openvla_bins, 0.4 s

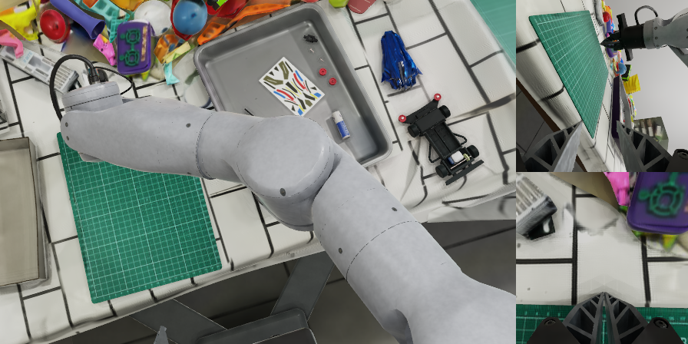R -244 -103 1146, -10 -14 99, 96 -26 6, 0. L -141 248 1010, 4 -89 46, 26 -44 -86, 32. Camera 1105, 0 -23 -97

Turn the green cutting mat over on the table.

131 135 129 128 128 128 0 128 128 128 128 128 128 102
